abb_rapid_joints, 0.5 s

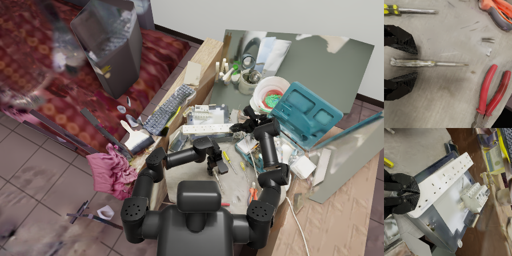R joints -55 -28 30 -55 -3 38 74, 625 -215 124, 24 67 -70, 83 -51 -21, 0. L joints -65 4 -86 -70 -14 -1 -82, 359 -122 18, -25 -11 -96, -40 91 0, 41. Camera -94 6 1384, 49 2 -87, 3 -100 0
T_ROB_R: MoveAbsJ [-55.4,-28.4,29.8,-55.4,-3.2,38.0,73.6], vmax, fine, tool0;
T_ROB_R: g_MoveTo 0.0;
T_ROB_L: MoveAbsJ [-64.7,3.8,-86.1,-69.8,-13.5,-0.9,-81.7], vmax, fine, tool0;
T_ROB_L: g_MoveTo 40.6;

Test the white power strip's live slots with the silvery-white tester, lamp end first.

T_ROB_R: MoveAbsJ [-55.2,-28.2,29.7,-55.0,-3.1,37.5,73.5], vmax, fine, tool0;
T_ROB_L: MoveAbsJ [-64.4,3.5,-86.3,-69.0,-13.7,-1.5,-81.3], vmax, fine, tool0;
T_ROB_L: g_MoveTo 40.2;
